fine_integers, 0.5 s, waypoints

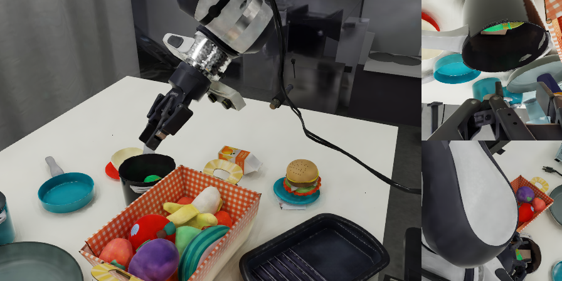R 681 -193 149, 33 64 -70, -74 63 22, 44. Camera 298 379 556, 35 -78 -52, -91 -40 0
68063,-19331,14850,-9213,22658,6677,4393

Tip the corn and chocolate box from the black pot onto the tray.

72394,-23040,14679,-10989,18587,6442,4431
